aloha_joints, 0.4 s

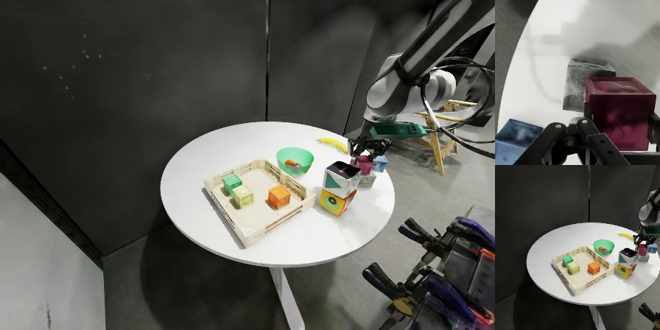R joints -8 24 -11 -132 9 156 12, 496 -171 90, 0 0 -100, 60 80 0, 49. Camera 277 484 476, 69 -45 -57, -57 -82 -4
[-0.132, 0.413, -0.184, -2.309, 0.163, 2.716, 0.212, 0.56]

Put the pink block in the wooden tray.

[-0.101, 0.333, -0.216, -2.332, 0.119, 2.661, 0.251, 0.11]
